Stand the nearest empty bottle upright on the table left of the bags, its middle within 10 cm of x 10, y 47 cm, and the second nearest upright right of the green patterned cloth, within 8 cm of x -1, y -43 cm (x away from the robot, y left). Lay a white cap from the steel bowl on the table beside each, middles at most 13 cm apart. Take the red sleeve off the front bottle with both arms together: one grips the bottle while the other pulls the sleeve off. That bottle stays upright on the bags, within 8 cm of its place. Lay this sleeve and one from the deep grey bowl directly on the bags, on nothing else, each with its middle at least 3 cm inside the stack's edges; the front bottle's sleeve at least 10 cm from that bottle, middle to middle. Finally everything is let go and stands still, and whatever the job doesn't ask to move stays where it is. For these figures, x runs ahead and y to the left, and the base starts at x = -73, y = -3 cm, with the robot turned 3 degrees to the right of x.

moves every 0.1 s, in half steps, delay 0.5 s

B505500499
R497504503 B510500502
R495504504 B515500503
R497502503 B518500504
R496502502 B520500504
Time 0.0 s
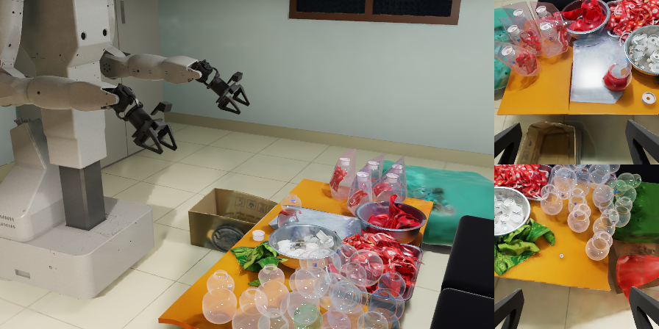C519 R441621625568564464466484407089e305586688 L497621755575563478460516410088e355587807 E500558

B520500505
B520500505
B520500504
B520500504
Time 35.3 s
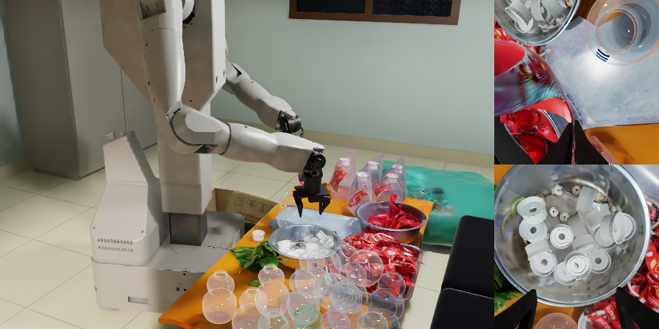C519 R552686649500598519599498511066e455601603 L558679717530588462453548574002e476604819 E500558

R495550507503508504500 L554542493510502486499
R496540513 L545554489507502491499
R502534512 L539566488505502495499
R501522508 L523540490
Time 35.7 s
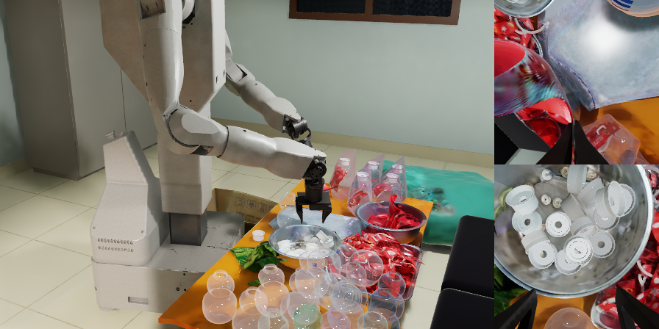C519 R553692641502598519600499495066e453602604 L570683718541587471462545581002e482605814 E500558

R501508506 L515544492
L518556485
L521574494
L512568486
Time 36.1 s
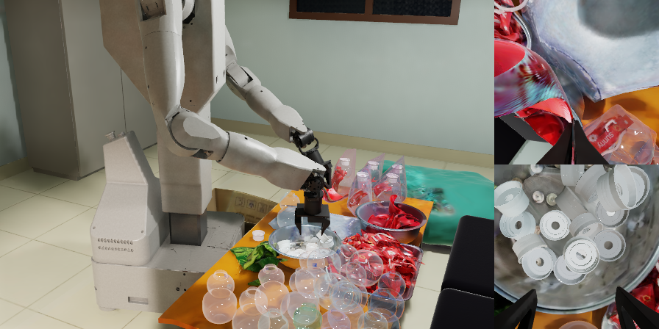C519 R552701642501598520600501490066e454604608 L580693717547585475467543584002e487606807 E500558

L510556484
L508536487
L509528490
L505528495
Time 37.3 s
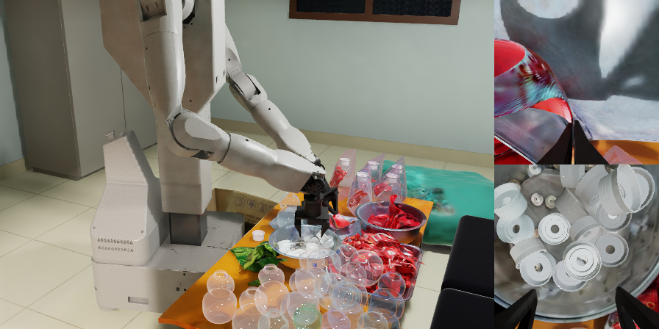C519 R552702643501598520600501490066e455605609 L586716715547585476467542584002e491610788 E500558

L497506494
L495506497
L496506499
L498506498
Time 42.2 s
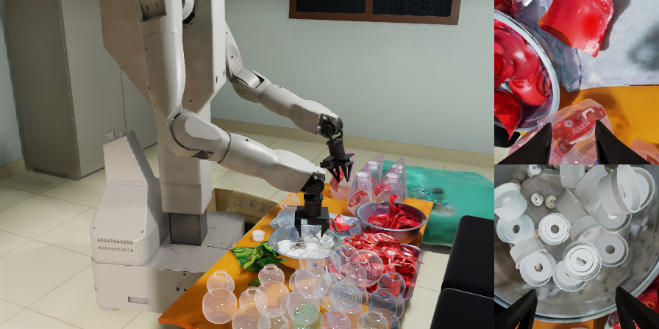C519 R552702643501598520600501490066e455605609 L596683720521597490420523556037e499606790 E500558

L580500481496482511500
L576500480496484511500
L550498484497492507500
L526494484498496502500
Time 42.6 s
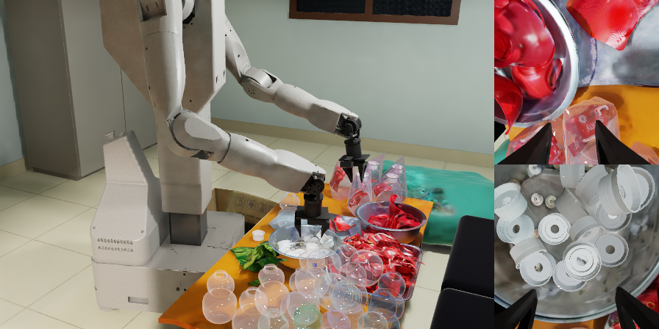C519 R552702643501598520600501490066e455605609 L607685720513599492411515543037e510602776 E500558

L526504488
L518518499499498504500
L528514499501496504500
L539506490498496502500
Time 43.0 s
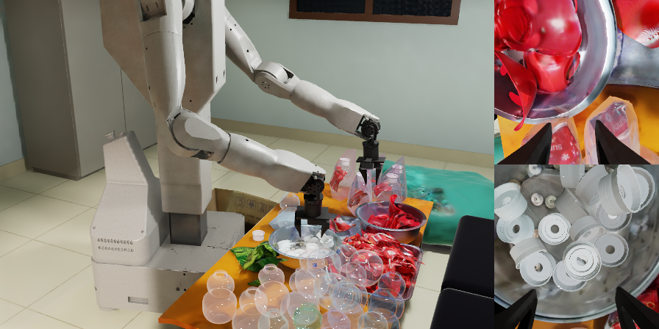C519 R552702643501598520600501490066e455605609 L621685719507599492406509534037e522593762 E500558

L545496480e557444414
R500508500 L542496481e542482447
R499512492 L528502483e528502471
R499508494 L514514496
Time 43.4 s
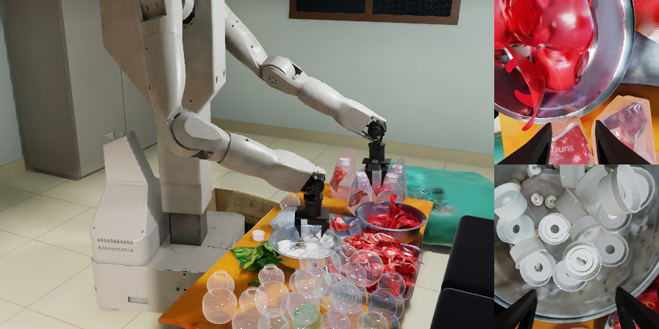C519 R552702643501598520600501490066e455606609 L624689720505600492406508532037e529586752 E500558

L508520497
R501492504 L512518500
R500496502 L514514500
L516512499
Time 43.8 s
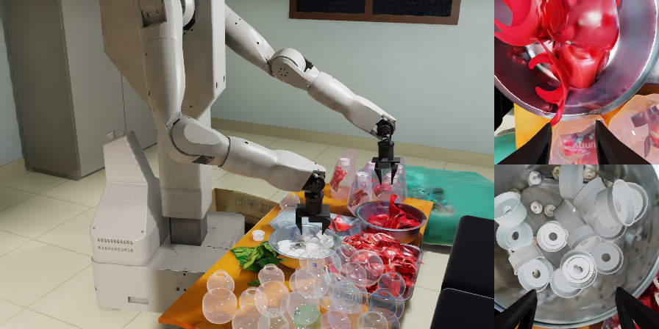C519 R553702645502598521600500493066e454610607 L633685717507599490405509531037e536580743 E500558

L518508499
R498496498 L512508500
R500496500 L504508501
R500494502 L500506502
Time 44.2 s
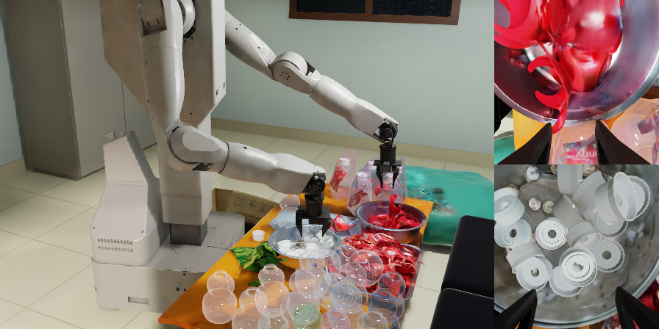C519 R553702644502598521600500492066e453615605 L634689717505599491405508531037e537583741 E500558

R500492502
R500494500
hold
hold
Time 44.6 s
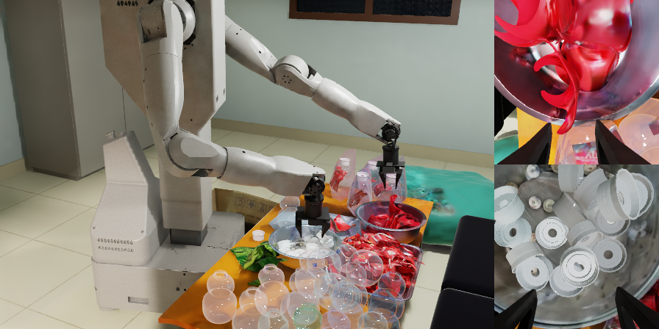C519 R553703644501598521600500492066e453618603 L636690717506599491405508531037e538585741 E500558

hold
hold
hold
hold
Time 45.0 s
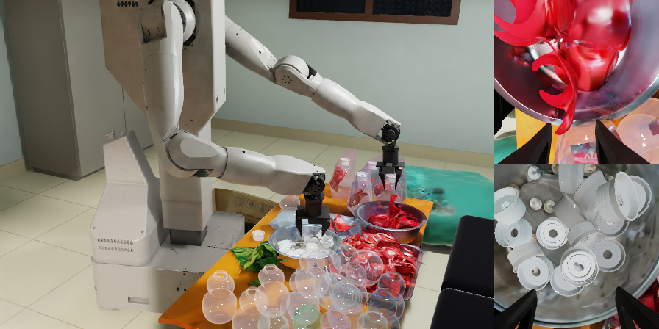C519 R553702644502598521600500492066e452618602 L636690717506599491405508531037e538585741 E500558

hold
R503514504 L502518500
R505526507 L502532500
R508540509 L502548498
R509546509 L500556498
R507546507 L499558496
R507542507 L497558496
R507540507 L499554496
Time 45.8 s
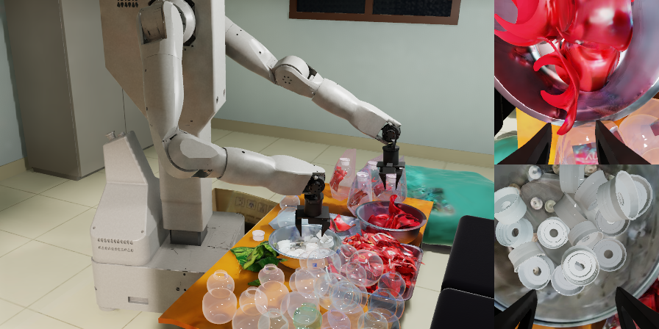C519 R553703645501598521600501492066e452621602 L637690716506599490405509531037e539587741 E500558

R505538505 L499550496
R505526503500500498467 L499534496500500500463
R504514501498500498467 L500520498500500500463
R502506500498500500480 L500508498500500500477
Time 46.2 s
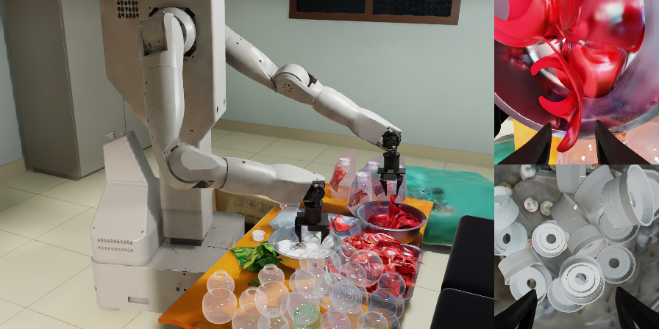C519 R553710646501598521600501492066e453629602 L638699717506599490405509531037e539595741 E500558

R504502497500500500493
R504502497500500498493
R502502500500498498493
hold
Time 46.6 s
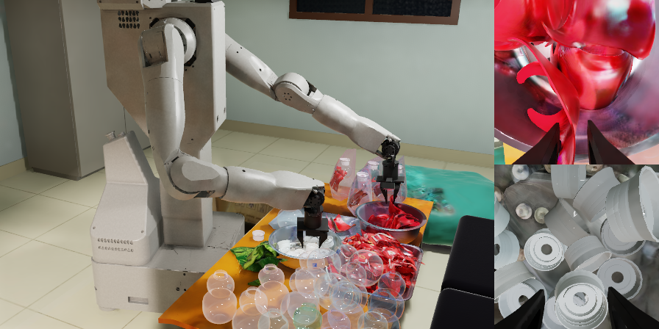C519 R553714647501598521600501491041e453635602 L637705717506599491405508531004e539601741 E500558

R502488500 L500500498
R502474500 L500496498
R500460498 L500490498e481554544
R501452496 L498484498e476564554
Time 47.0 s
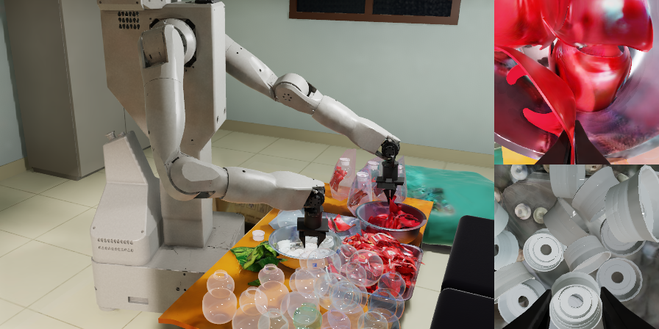C519 R553714647501598521600501491041e453635602 L637705717505599491405508531003e539602741 E500558

R501448492 L500470500e475564561
R498454490 L493478519
R490458489 L493480519
R486460488 L495474509
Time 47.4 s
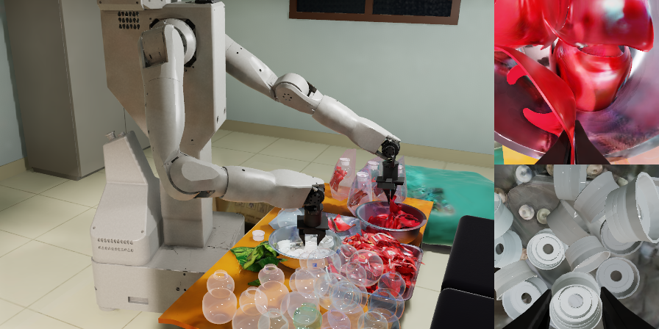C519 R553711648500598521600501492041e453634600 L638703715505599490405508531003e538604743 E500558

R483466484 L488456500
R483474484 L485442496
R484488490 L489456498
R489498498 L486470500
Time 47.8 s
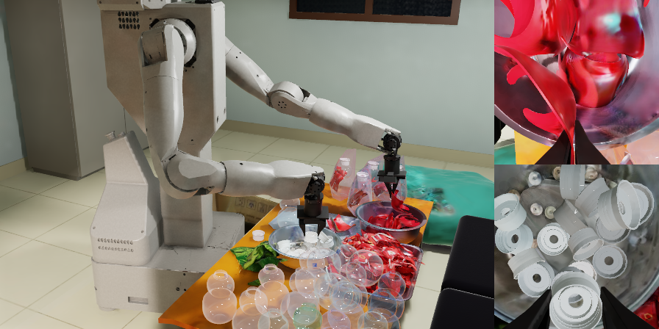C519 R553700646501598521600500492041e452631596 L637697715505599490405508531003e534613751 E500558

R496502501 L483474505
L480478503
R498502502 L484484501
L488488502
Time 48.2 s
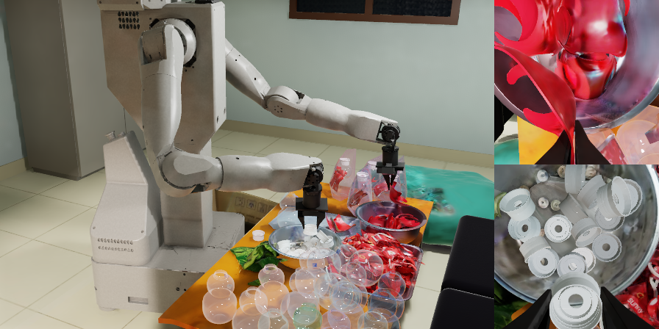C519 R551694643502598520600500492041e450629592 L635686712506599490406509532003e531618758 E500558

L492494503
L494496503
L492496503e501502518
L490492504e501502520
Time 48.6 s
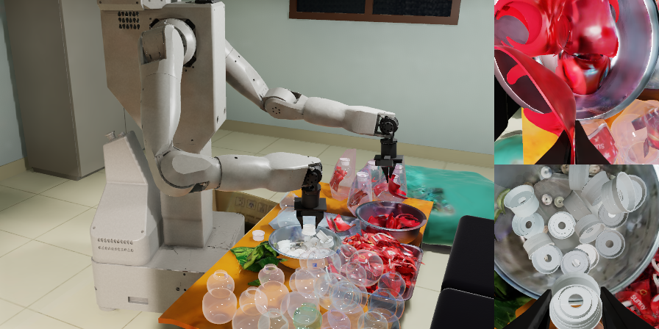C519 R550694642502598520600500492041e449628592 L632680712506599490406509532003e530620761 E500558

L493492507
L495492505
L494498503
R500504500 L499502504
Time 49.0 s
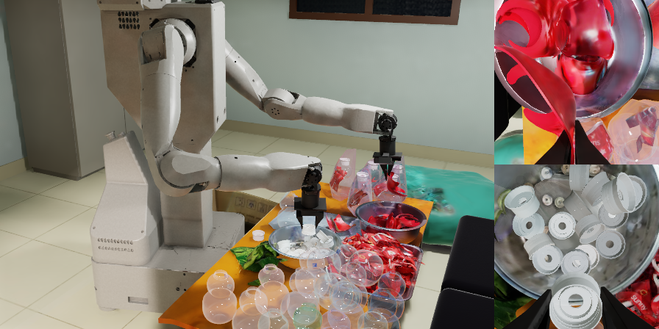C519 R550694642502598520600500492041e449628592 L630678711506599489405509531003e529621763 E500558

L499506506
L499504506
L499504506
L499506506
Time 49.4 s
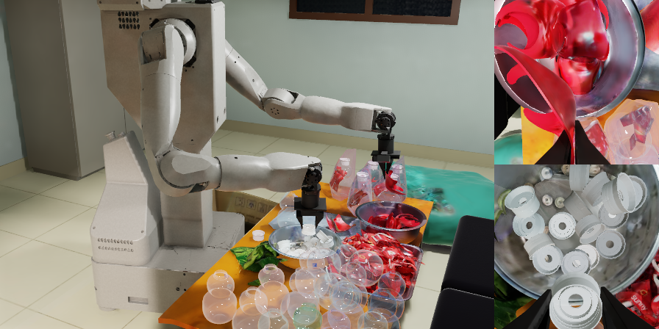C519 R550694642502598520600500492041e449628592 L629676711506599490406509532003e529621765 E500558

L501506504
L500504502
hold
hold
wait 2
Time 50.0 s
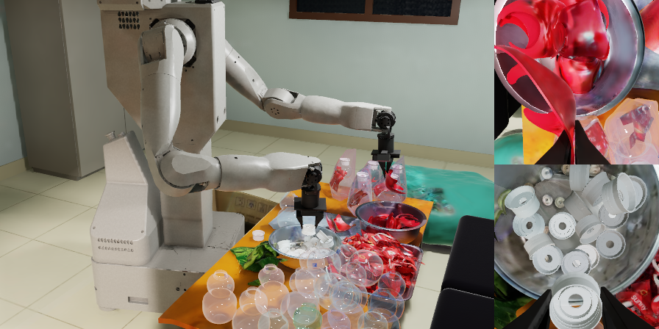C519 R550694642502598520600500492041e448628591 L629676711506599490406509532003e528622766 E500558

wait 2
R483504497 L482502501498502498497
R464506492 L464502502495506497497
R439510488 L440506508495510495497
R425514478 L427512512493512493497
R428514479498498502490 L429512512493512493497
R426512482 L429514514493512493497e451534575
R426510482 L427510510490514491497e450528579
R422510480 L428504518492514489497
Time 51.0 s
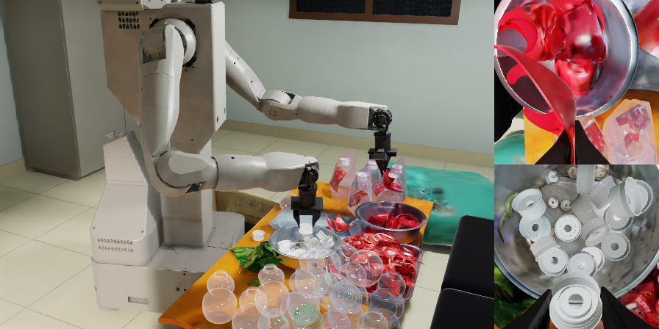C519 R545694643502598522600500492041e444627589 L624674711509599487407512535003e524626771 E500558

R447512486 L458504513495508495497
R445512487498496502490 L456510513493512495497
R443508485 L445514513490516491497
R428508483 L435506515488518486497
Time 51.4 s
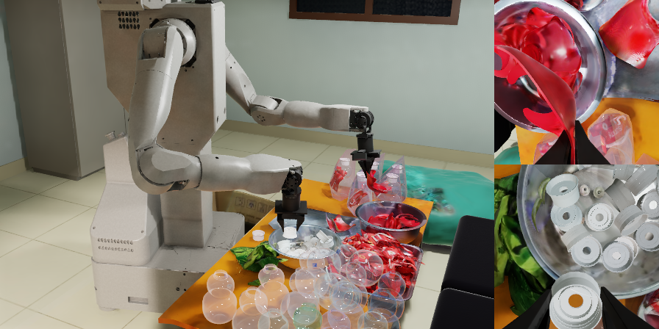C519 R531695639502598521600499493040e433622584 L608676712511597480411519542003e514633783 E500558

R443514483 L455518520493510495497
R443518483 L461522523493512495497e467504548
R443512483 L465516522490516491497e464500554
R428512479 L461508521488520488498
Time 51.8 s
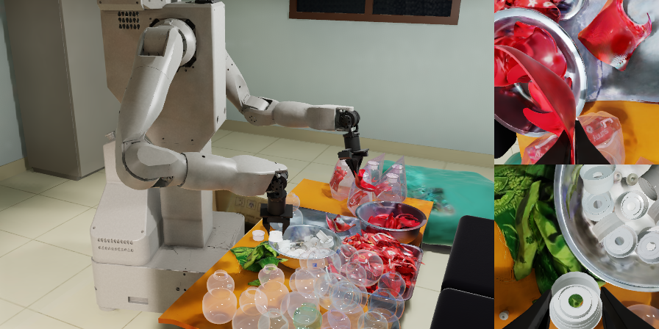C519 R521696637503598521600499493040e425617580 L600674713516595473417528548003e506636793 E500558

R438516482 L473514523495510493497
R443518483499496504490 L473522523495510495497
R442514481 L475518520490516491497
R431514477 L467516522486520488497
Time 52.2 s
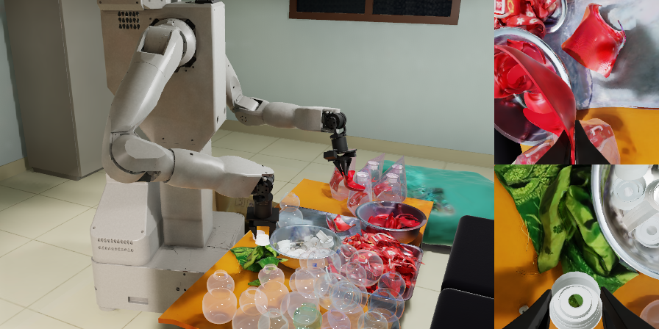C519 R511697633503598521600498493040e417610576 L591677717519592465424536554003e497638803 E500558

R442514479 L481512523493510493497
R443516483 L478520528495510495498
R443516483 L473518521490516491497
R429518477500496500490 L469516521488520488497
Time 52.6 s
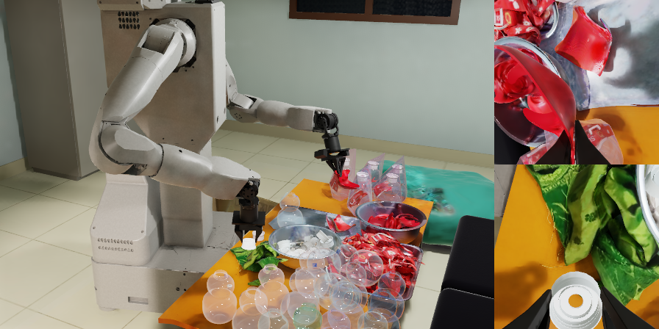C519 R500700630502598521600499494040e411602572 L587679720521588458432544559003e491637812 E500558

R440518481 L478516524495512495498
R451528484 L478520526495510495498
R455538485 L476514524490516491497
R445546483 L472516527488518488497
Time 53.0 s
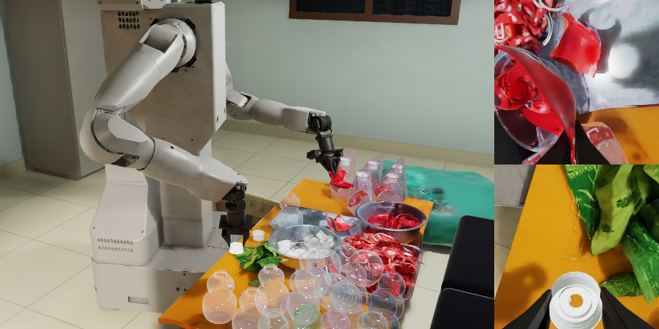C519 R490702626503598521600498494040e407594568 L583680724523583450442553561003e485636819 E500558

R449562484 L464528542488522486497
R466572489 L453538546486526486497
R487560496 L451556546488524488498
R503538506 L459568545490518489498
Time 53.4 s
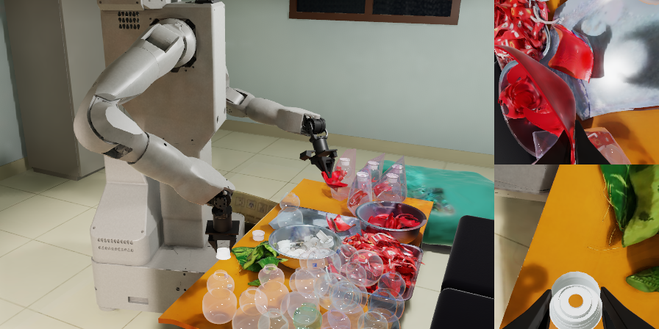C519 R480706622502598520600498496040e405588566 L578682728522578442452561563003e479633826 E500558

R505524505 L465562534493514493497
R506524499 L471564519496508499498
R504526497 L478572512498504500498e500502500
R504524499 L479576506498504500498e506504497
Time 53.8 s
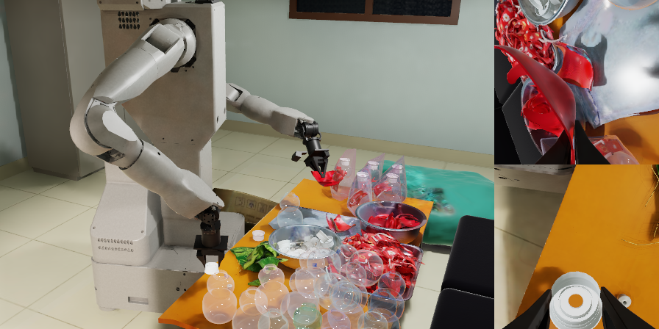C519 R471719619499598519600502495040e402590568 L571687735520569430470572563003e473630834 E500558

R499516506 L487568508
R499508504 L497554509
R502504500 L500538502
R502504500 L497532494
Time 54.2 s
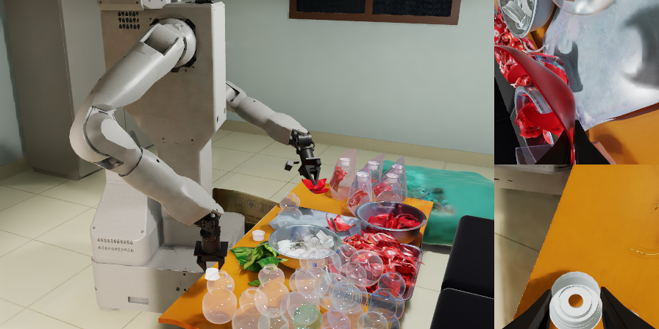C519 R472722618501598519600500496040e400595571 L565700741518565426477576561003e469628836 E500558

L495532493e511504494
L497528494e514502498
L502518500
L508512501
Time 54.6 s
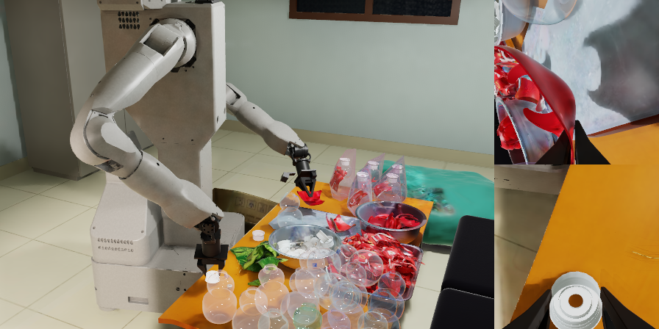C519 R472724619501598520600500495040e400597572 L564711744518566427478575562003e470630835 E500558

L506512499
L502516500
L499516494
L499516494e512500498
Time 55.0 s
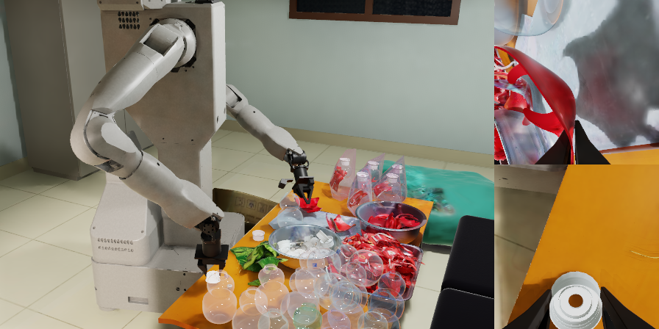C519 R472724619501598520600500496040e400597572 L561717742516566426477575562003e471631833 E500558

L499510492e514498502
L504504497
L507500503
L505500503
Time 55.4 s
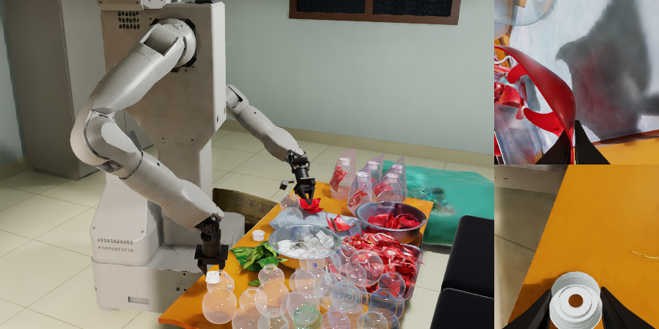C519 R472724619501598520600500496040e400597572 L563719743518566427478575562003e472631833 E500558

hold
hold
hold
R500502500500500500519 L500502500498500500533
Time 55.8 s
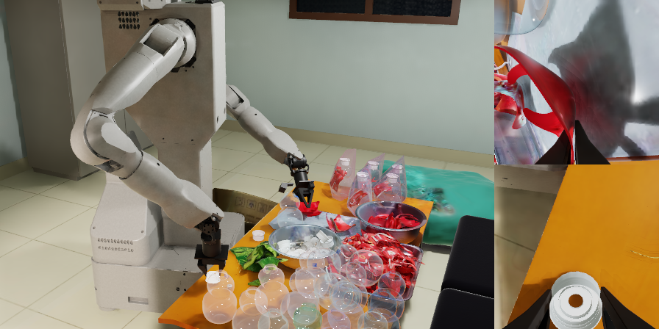C519 R472724619501598520600500496040e400597572 L562721741516565426478575562003e473631832 E500558

R500502500500500500519 L502502500498500500533
R500502500500500500514 L500502500500500500524
L500502500500500500506
hold
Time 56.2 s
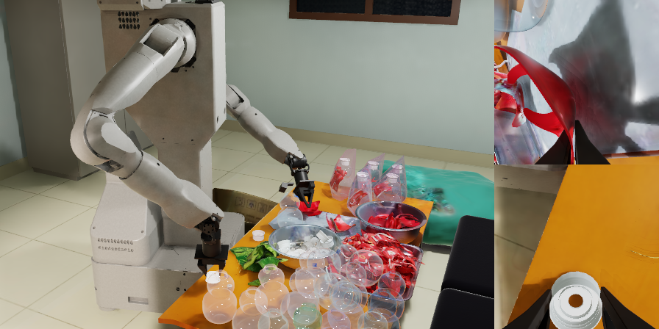C519 R472724619501598520600500496040e400597572 L562721742517565426478575562003e473631832 E500558

L498504500
hold
R500484500 L496492513
R500466500 L494480525
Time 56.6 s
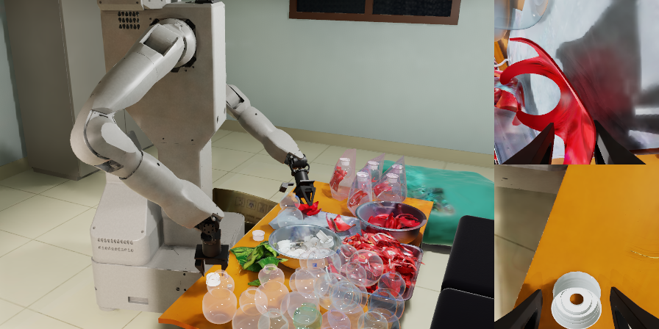C519 R472724619501598520600500496057e400597572 L562721742517565426478576561032e473631832 E500558

R498434498502502500505 L490448526506500501505
R497450492500504500505 L491462518509500503505
R494444489500504500500 L484446503507502503500
R494460491 L490470500
R483432497508512499512 L483442472509504505507e512476522
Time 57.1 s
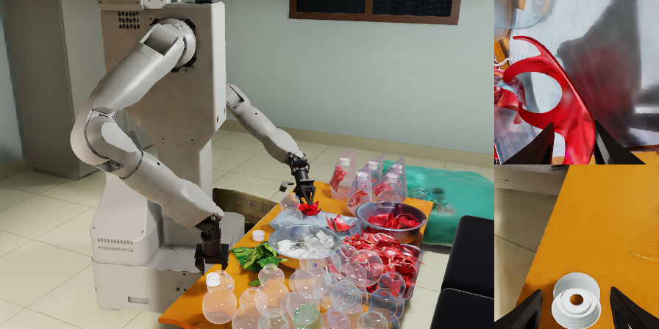C519 R472721621500598521600500497057e401594570 L563718743517564425478576561032e473629834 E500558

R489406482512524496512 L485424468520504509507e522474521
R485380468514532496518e676260433 L487396445520508509510
R483354460517540495513e705222451 L504390435519506507508
R491352443519546495513e700220470 L513424429517504507510
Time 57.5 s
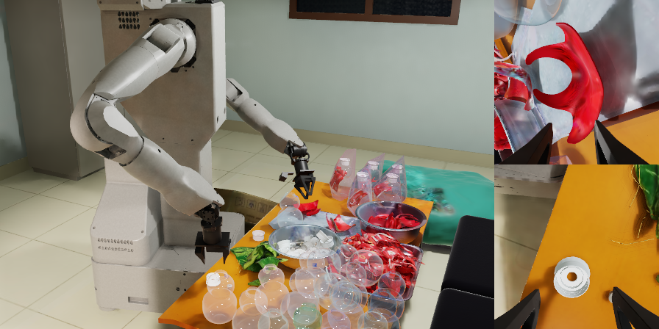C519 R472710620502597523600499493060e405582564 L561708745516568428477573564035e473624840 E500558

R495370442514542496508e675254480 L512462449507504503507
R500368415513548494505e663254496 L509478446507504503505
R505384416507544495500e638288502 L499494470509502505500
R506384400507546495500e622292515 L507484454511502506500
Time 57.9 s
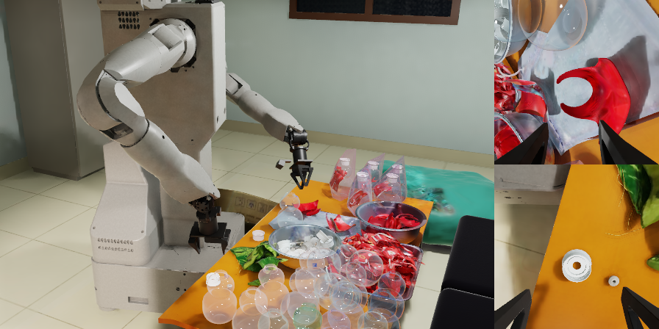C519 R471701618506596527599498485082e413566559 L557693739507581442472557577045e477621842 E500558

R509402407505540495500e598326516 L508486462505502503500
R514416388503538493500e577348522 L521484444506502501505
R516434376503536493500e556376521 L520500438513502506505
R516450372503532493500e536406521 L523504427516502510500
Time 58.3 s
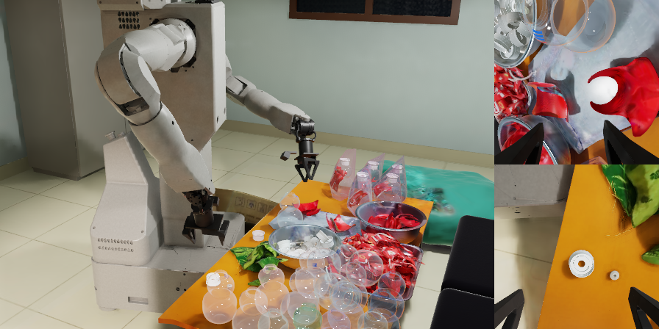C519 R469692617509594534597499476088e425549556 L558688730502586449473550582051e484623836 E500558

R519472402499518494500e516444514 L517492432505502505500
R518488424499510496500 L522490438507504503505
R511494444506510497500 L523502442513504506505
R505496430506514497500 L529506430517502507500
